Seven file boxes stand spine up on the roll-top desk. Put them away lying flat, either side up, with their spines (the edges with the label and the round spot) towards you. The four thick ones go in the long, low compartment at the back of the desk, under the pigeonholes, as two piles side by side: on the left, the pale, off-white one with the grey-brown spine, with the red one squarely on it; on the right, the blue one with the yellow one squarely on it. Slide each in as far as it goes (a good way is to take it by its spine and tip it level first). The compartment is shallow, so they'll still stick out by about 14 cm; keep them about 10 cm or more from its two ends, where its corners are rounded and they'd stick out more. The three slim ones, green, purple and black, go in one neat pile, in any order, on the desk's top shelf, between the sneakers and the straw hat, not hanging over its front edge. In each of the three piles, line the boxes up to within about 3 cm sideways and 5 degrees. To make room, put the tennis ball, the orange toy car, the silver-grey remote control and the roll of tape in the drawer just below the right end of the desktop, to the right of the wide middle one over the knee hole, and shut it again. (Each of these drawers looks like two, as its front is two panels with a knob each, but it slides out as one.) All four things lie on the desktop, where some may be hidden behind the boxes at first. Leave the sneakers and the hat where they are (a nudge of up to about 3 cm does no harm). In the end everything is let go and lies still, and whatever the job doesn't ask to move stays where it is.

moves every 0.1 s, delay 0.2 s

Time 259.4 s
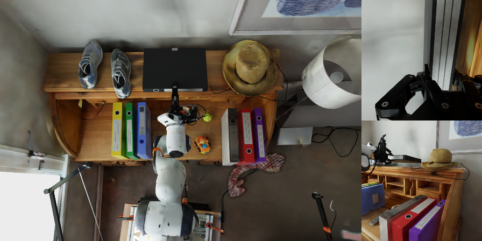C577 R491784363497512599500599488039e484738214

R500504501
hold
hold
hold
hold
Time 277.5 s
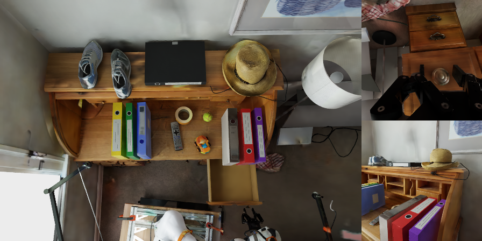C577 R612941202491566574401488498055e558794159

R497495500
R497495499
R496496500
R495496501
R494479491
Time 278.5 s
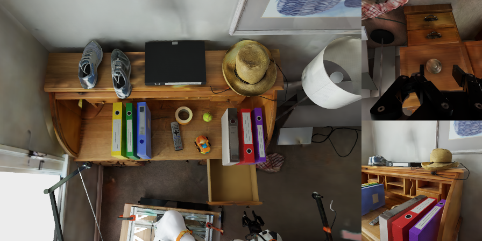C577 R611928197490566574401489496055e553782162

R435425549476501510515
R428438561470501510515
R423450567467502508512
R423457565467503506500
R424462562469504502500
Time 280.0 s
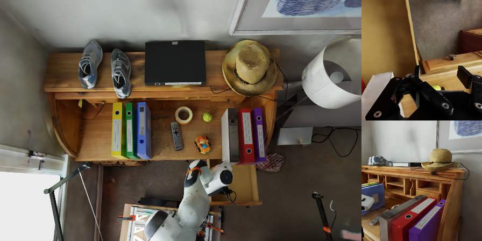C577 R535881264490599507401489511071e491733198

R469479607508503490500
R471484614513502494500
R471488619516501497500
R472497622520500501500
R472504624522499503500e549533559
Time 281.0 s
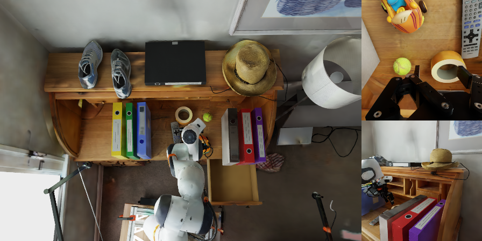C577 R514875332506593537400505504071e502744220

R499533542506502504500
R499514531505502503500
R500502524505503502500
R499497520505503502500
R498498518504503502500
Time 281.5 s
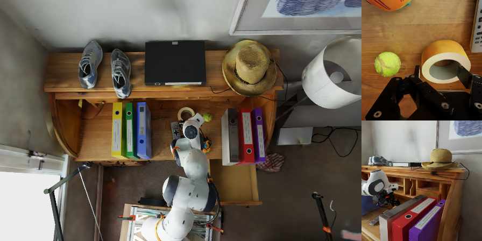C577 R514888343503591541400502503071e507756235

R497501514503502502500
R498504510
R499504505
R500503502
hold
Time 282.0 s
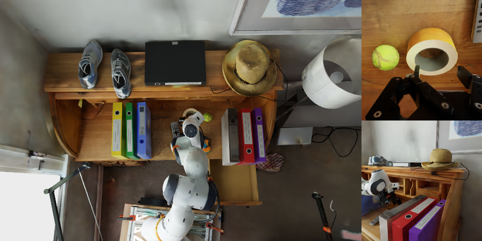C577 R513888347503590544400500506071e507757236

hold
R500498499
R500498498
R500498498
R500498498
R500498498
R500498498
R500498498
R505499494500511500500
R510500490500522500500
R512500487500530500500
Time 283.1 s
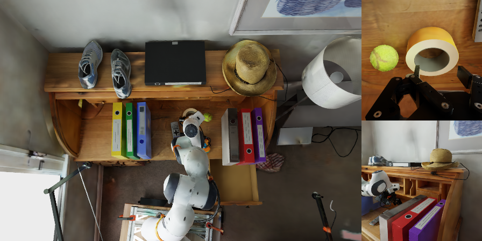C577 R514888347503590544400500508071e505758237

R510499484500534500500
R510499482500537501500
R512500481500538501500
R513515488499528502500
R514530496498517501500
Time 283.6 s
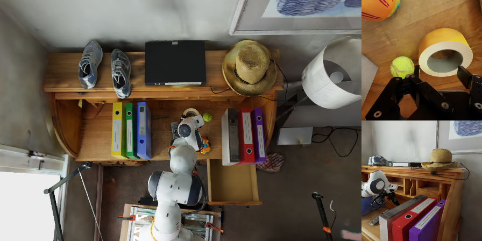C577 R519888345521589540411500546071e491757241

R516544504498509501500
R520554511498505501500
R516545514499503501500
R512535514
R506523511
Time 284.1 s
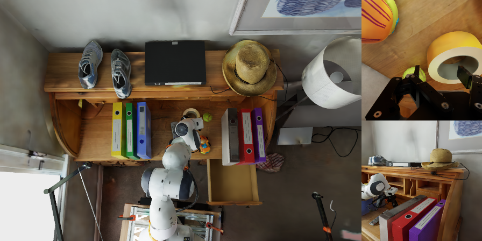C577 R523898344527590535418501558071e485761245

R502514508
R500509506501502502460
R500508504500502502460
R500509502500502502460
R500509502500502502460
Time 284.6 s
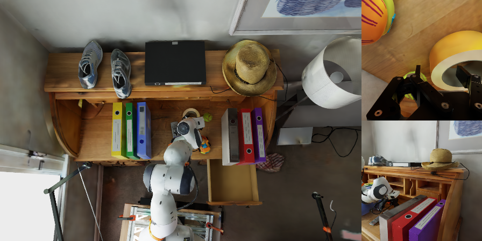C577 R524901346527589536418501558057e486766249

R500509501500501502460
R501507501500500501462
R501504501500499500473
R500503500499499500477
R500503500499499500477
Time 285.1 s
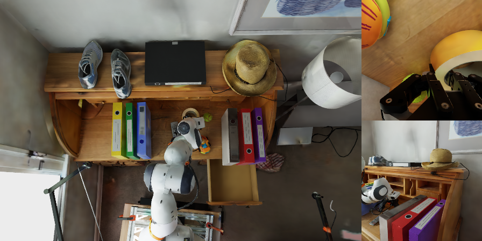C577 R524903347526590536420500560024e486767249

R500503500499499500477
R500503500
R500503499
R500503499
R500503499
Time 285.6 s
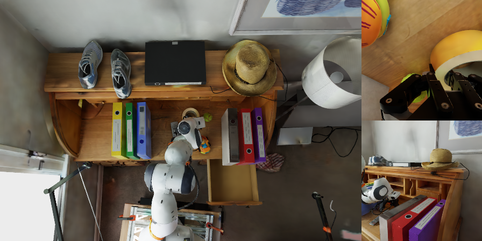C577 R524903347526590536419499559024e487767249

R500503499
R500503499
R500503499
R500503499
R500503499
R500503499
R500503499
R500503499
R500503499
R500503499
R500503499
R500503499
R500503499
R498481494498500501490
R495459488496501503490
R485441468490503512490
R485441467490503511490
R477429447486503518490
R482420429487501520490
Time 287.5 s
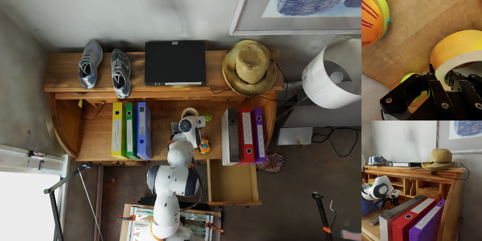C577 R522896345519593530421496562024e492761243

R485412414489499524490
R503419398494496521490
R517434384497495518490
R526460373499496512490
R528480369500498509490
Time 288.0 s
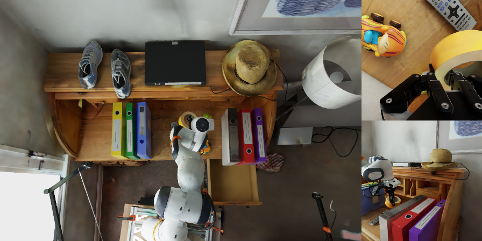C577 R521871324489597522426478563024e499743220

R527496370500500504490
R525504372500502501490
R524510375499504498490
R523513379499505496490
R524520384497507492490
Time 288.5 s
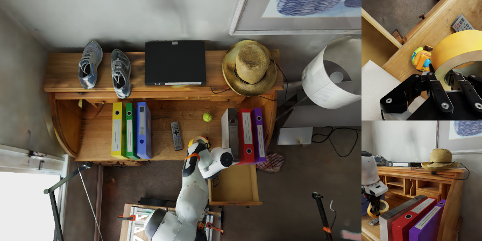C577 R537871282481596523428471564024e492734199

R525527389496508489490
R528535394493511485490
R531540398491513483490
R544539413490519479490
R555537427490524476490
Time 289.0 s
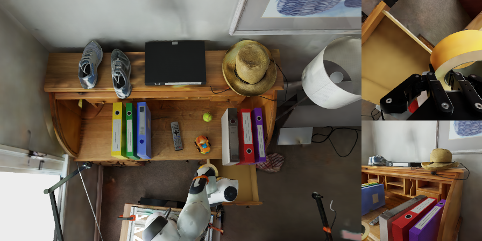C577 R551883243497598518434484574024e493733193

R563529454494529474490
R565524476498533473490
R559532500504533478490
R555543517510533482490
R537557525511525489490
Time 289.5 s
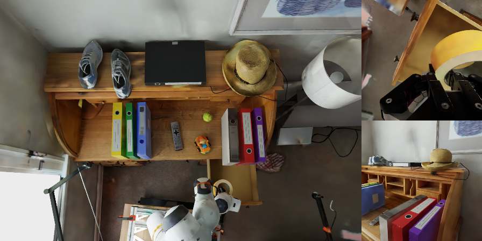C577 R573893225534594506462508592024e511741203

R523567527510516495490
R511568527507508498490
R506563527505503498490
R504557528504501498490
R502553530503499498490
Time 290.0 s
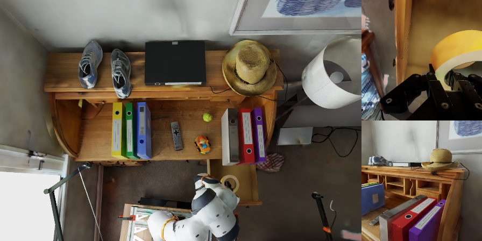C577 R581915232541591505482503598024e535762216

R500549536503496497490e511554536
R498546541503493497490e503552538
R495541548503488496490
R493537552502484496490
R496526544502487496490
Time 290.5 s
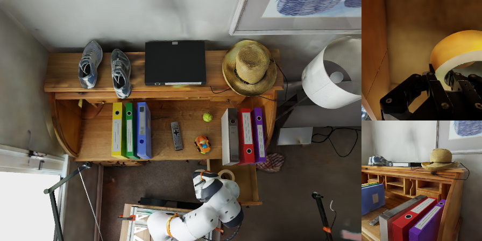C577 R578936244540591509477501597024e543782226

R500516534501491496490
R504505524501495496490
R504498519501497497490
R504498514501498498490e486500515
R503498510e487499513
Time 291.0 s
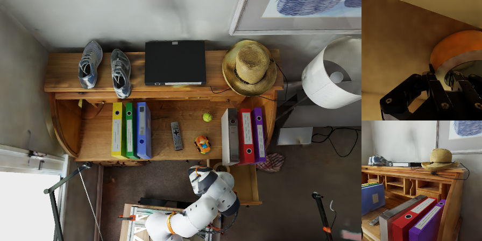C577 R575943255540590514468500595024e541792234

R502498507
R502498506
R501498506
R501498506
R501498506
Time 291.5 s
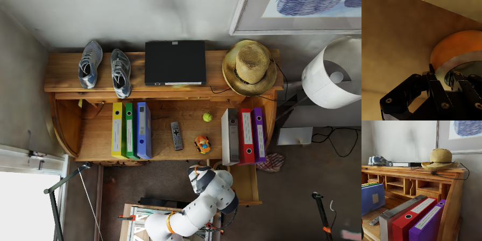C577 R576943257541590514467500594024e539792236

R501498505
R500498503
R500498502
R500498500
hold
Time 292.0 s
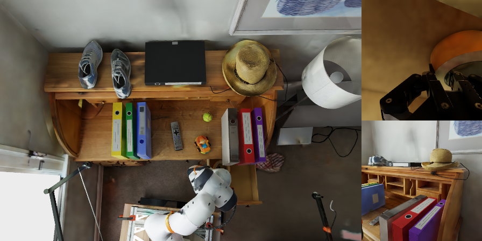C577 R576943258542590515466500594024e538792237

hold
R500498500
R499498499
R499498499
R499498499
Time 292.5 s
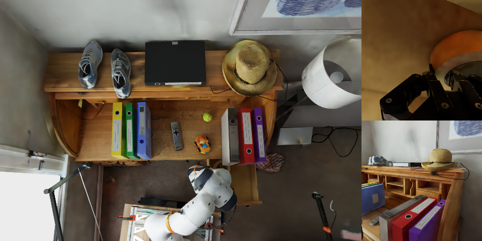C577 R576943258542590515466500594024e538792237

R499498499
R499498499
R499498499
R499498499
R499498499500500500516
R499498499500500500516
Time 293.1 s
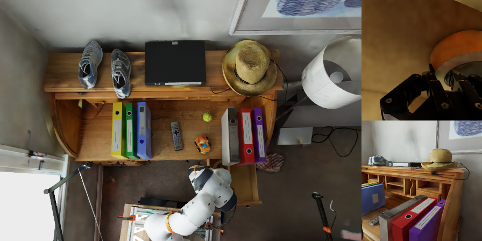C577 R576943258541590515466500594024e538792237

R499498499500500500516
R499499498500500500509
R498500497
R498501497
R499501498
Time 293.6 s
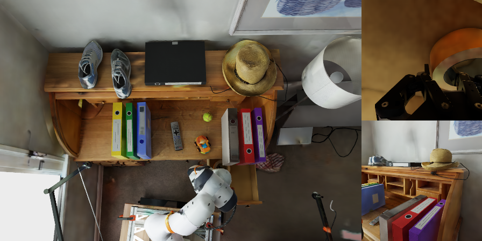C577 R576943258541590515466500594040e538792237

hold
hold
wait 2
R493482496
R485464490500501500500
R495447470500505499500
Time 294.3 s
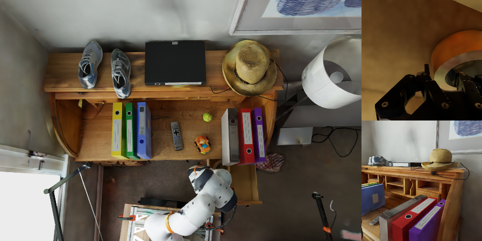C577 R576943258541590515466500594040e538789235

R507435451500510499500
R519430436499513499500
R526428427499515500500e487426451
R513428447498507505500
R496428471497498511500
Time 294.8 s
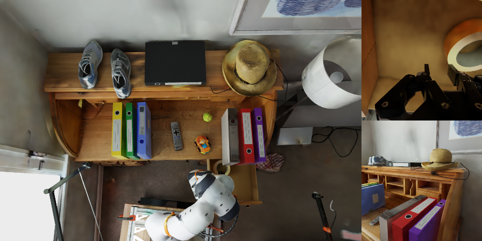C577 R579924243544589511476500597040e535772227

R468432510496484515540
R448435537496471516540
R433440552495463515540
R426445557495459514532
R425449557494457511523
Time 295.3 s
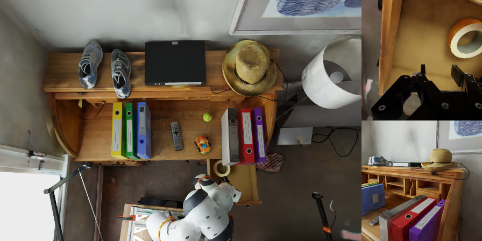C577 R571903244526596513459498591061e520748212

R428452557493456509513
R434457557491456506500
R439461560489456504500
R451467565487457501500
R462472570485458500500
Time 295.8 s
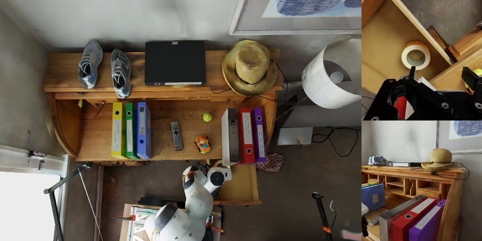C577 R543887265506599512418498557084e499736203

R474478575483460497500
R481483578482461495500
R488490582481462493500
R491497584479464492500
R499518569482472493500
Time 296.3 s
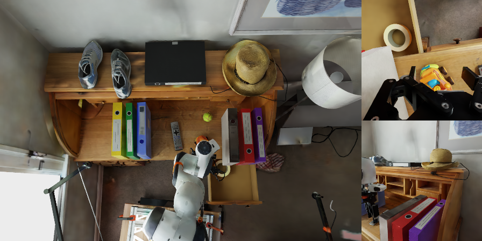C577 R532876287511599494401511506084e495736207

R505538553485480495500
R506539535490489498500
R506531523494495500500
R503516518497498501500
R501505516
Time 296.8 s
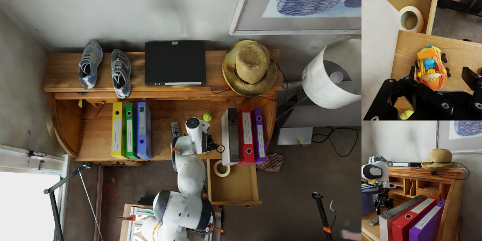C577 R532883301521596481404517479084e500744221

R499500515
R498500513
R497502511
R498504507
R499504504
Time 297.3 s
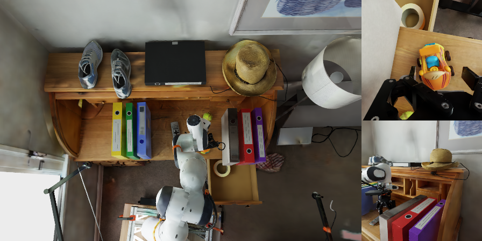C577 R532883304522596481404517479084e502746225

R500503501e496502504
hold
R498499499
R496499500
R497498500
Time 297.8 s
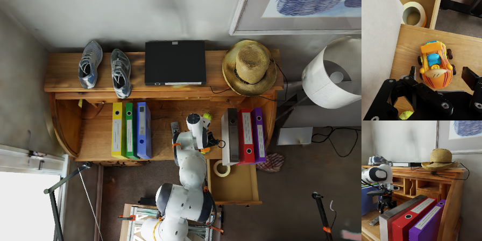C577 R533885305522595479404517477084e501748227

R498498499
R499498499
R500498499
R500498500
hold
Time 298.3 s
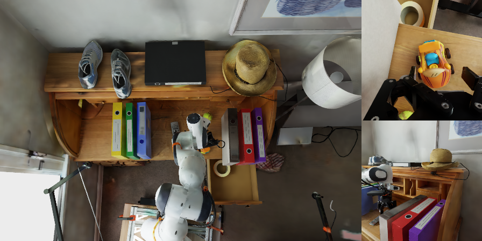C577 R532885305521596479404516478084e501747227

hold
hold
hold
R499501498
R499501498
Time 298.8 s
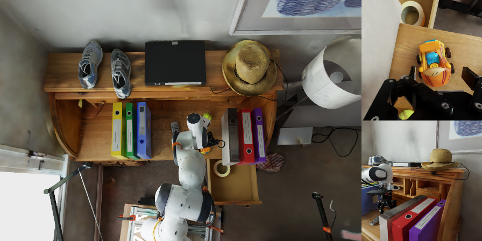C577 R532884305521596480404516478084e501748227

R505520494500499500500
R511539491500498500500
R513550490
R515554491
R511543496
R508529500
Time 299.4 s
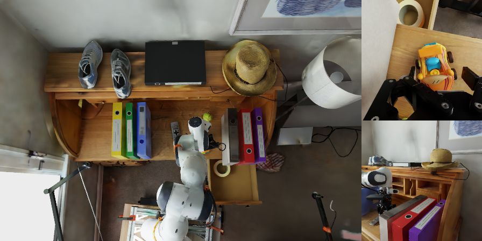C577 R535894301520596481404515477084e503749229

R506516504
R505507506500500497500
R505504507501500497500
R505504507500500497500
R505504506500500497460
